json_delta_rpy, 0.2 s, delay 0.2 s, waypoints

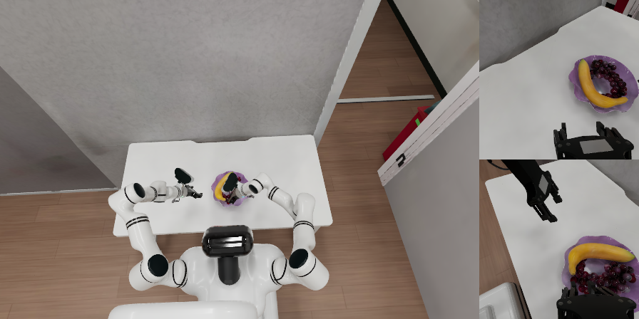R 414 9 142, 19 39 -90, 90 -44 0, 25. L 450 195 149, 40 -31 -86, -62 -78 0, 58. Camera -126 -43 1468, 50 0 -87, -2 -100 -1

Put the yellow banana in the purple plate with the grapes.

{"right": {"position": {"x": 0.1, "y": -26.4, "z": 10.0}, "rotation": {"roll": -0.3, "pitch": -0.1, "yaw": -0.7}, "grip": 0.42}, "left": {"position": {"x": 0.3, "y": 0.5, "z": 0.0}, "rotation": {"roll": 0.1, "pitch": -0.6, "yaw": -0.2}, "grip": 0.95}}
